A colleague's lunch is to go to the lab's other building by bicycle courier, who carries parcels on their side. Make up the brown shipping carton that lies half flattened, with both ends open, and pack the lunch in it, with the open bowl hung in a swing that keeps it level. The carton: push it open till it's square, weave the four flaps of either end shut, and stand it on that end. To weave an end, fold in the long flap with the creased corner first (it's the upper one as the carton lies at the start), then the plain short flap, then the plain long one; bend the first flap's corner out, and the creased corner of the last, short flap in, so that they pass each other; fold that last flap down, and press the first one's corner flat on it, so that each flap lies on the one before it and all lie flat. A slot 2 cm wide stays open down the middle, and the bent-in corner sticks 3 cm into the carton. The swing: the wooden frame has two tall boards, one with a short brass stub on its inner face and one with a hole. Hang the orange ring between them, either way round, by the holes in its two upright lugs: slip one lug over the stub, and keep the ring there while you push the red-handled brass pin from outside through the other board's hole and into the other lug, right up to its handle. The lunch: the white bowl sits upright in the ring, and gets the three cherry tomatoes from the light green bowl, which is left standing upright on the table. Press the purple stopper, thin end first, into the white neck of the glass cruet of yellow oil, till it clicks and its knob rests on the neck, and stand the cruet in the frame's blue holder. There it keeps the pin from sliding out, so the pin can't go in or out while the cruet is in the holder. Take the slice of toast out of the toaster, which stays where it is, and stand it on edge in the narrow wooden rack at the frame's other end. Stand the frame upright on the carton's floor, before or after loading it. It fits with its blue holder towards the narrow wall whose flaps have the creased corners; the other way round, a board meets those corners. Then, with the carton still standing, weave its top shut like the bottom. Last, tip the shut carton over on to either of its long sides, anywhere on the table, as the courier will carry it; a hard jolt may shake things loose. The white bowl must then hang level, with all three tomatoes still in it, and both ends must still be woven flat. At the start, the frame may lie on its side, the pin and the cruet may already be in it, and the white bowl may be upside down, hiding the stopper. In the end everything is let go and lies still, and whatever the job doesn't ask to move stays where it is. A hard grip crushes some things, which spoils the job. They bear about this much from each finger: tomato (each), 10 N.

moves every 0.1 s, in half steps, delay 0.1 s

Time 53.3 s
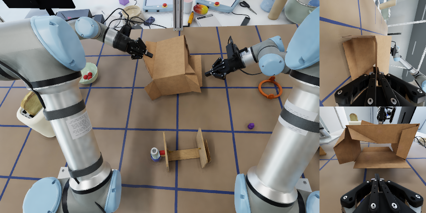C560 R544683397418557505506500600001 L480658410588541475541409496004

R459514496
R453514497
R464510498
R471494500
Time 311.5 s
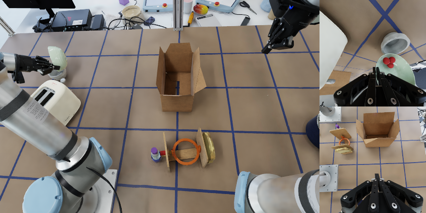C560 R582618367474597502508500600000 L357666409562566542444499583007

L484494494514498469494
L486494496510498476494
L488496495510498478494
L488496495508500479494
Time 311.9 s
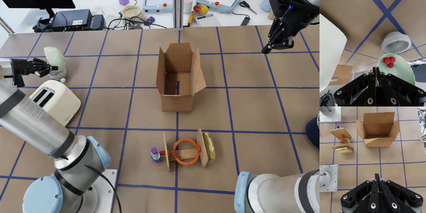C560 R582618367474597502508500600000 L355665408569557545444502583007

L489496497509500481494
L489496497509500481494
L491498497507500483494
L491498497507500483494
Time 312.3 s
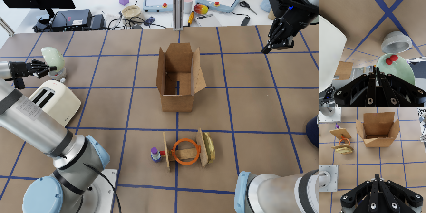C560 R582618367474597502508500600000 L354665408573549547444503583007

L491498497506500486494
L493498496506500486494
L493498496506500486494
L493498496506500486494
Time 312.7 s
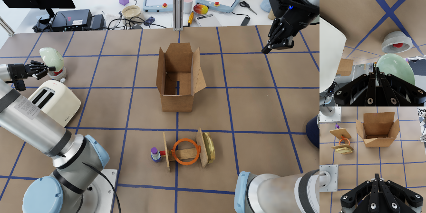C560 R582618367474597502508500600000 L353664407576543548445505583007

L493500498507500488494
L493500498505500488494
L493500498505500488494
L493500498505500488494
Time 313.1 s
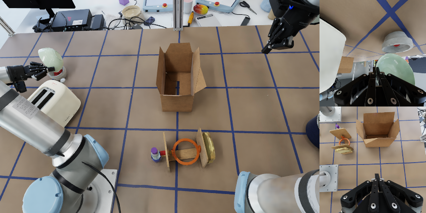C560 R582618367474597502508500600000 L352664407578538549445506583007

L493500498505500488494
L493500498505500488494
L493500498505500488494
L495500497503500491494
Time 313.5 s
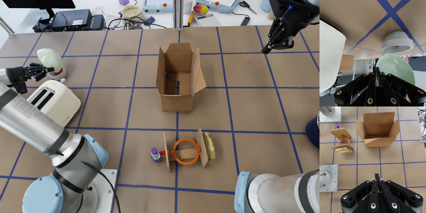C560 R582618367474597502508500600000 L351664407580533550445507583007

L496500499502500493494
hold
hold
hold
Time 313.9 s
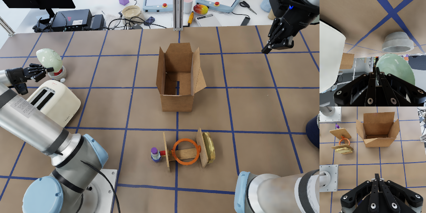C560 R582618367474597502508500600000 L351664407581530550445508583007

hold
hold
hold
hold
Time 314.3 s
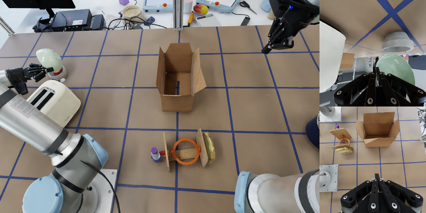C560 R582618367474597502508500600000 L351664407581530550445508583007

L509494503497500509494
L519490507493500519494
L530484510491500526494
L533482511489500526494
L536482514488500531494
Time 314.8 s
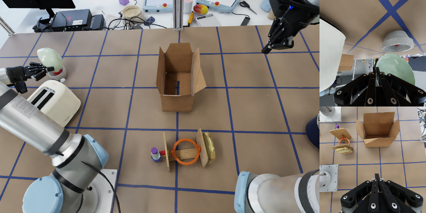C560 R582618367474597502508500600000 L353663408579537549445506583007

L538482516486500531494
L539482518486500536494
L534486515488500529494
L532490517485500534494
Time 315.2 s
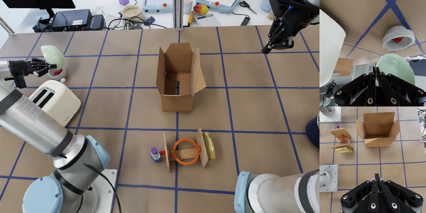C560 R582618367474597502508500600000 L357661410573550547444503583007

L533494519484500538494
L529496519486500536494
L530502522483500543494
L528506525482500545494
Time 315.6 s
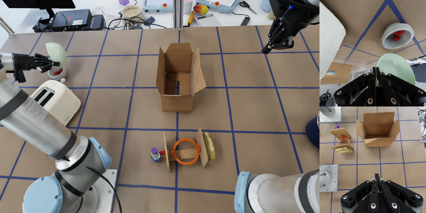C560 R582618367474597502508500600000 L361661412565563543444500583007

L523508522485500540494
L522512525483500543494
L520516525482498545494
L517514522484498538494
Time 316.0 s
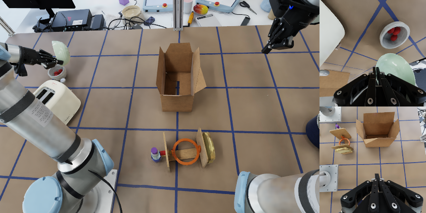C560 R582618367474597502508500600000 L363662415553576538445497583007

L518516524483498543494
L516518526482500545494
L513516523484500538494
L514516527483500543494
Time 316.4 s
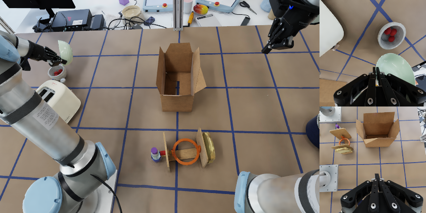C560 R582618367474597502508500600000 L366665418538587532445493583007

L515518529482500545494
L513516523484500538494
L514518525482500543494
L512518528480500546494
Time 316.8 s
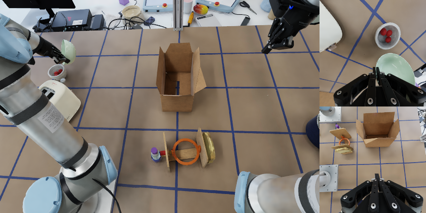C560 R582618367474597502508500600000 L367667421523594526447490584007

L511514524484500538494
L511516528483500543494
L511518530480500546494
L509514524484500538494
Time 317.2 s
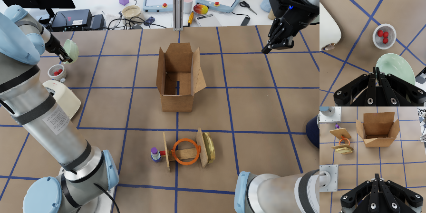C560 R582618367474597502508500600000 L369669424506598518449487585006

L508516527483500543494
L507516529481500547494
L505518532478500552494
L505518536477500557494
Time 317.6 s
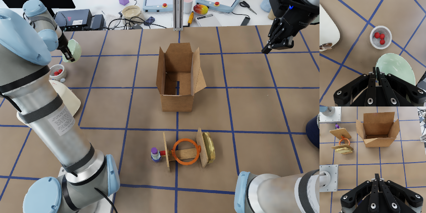C560 R582618367474597502508500600000 L369671427488599511451485586006

L503518537475500557494
L501516537477500557494
L501512531481500547494
L500512527483500543494
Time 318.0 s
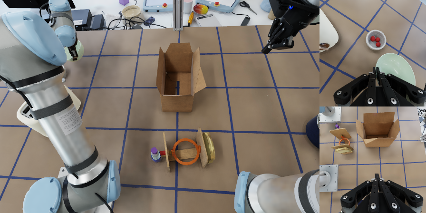C560 R582618367474597502508500600000 L369674431465594501455482588006

L499512525484500538494
L499512523486500536494
L499512519486500531494
L500514515490500524494
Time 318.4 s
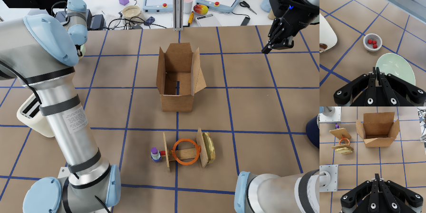C560 R582618367474597502508500600000 L369675434451587495458481589006

L501514510493500517494
L500516508495500512494
L500516506497500509494
L499516504498500507494
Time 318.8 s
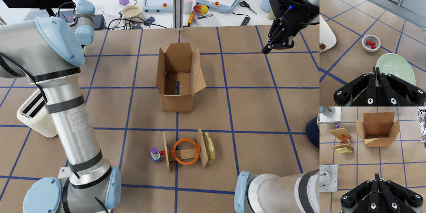C560 R582618367474597502508500600000 L369677435445583492459481589006

L501514504498500507494
L501514502
L501512502
L501510502499500504494
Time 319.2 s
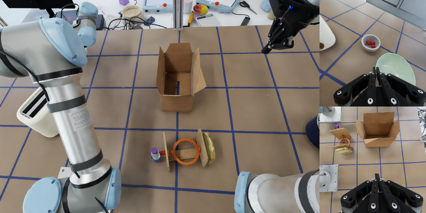C560 R582618367474597502508500600000 L369679436443582492460481589006

L501510502
L501508504
L501508504499502502494
L501508504
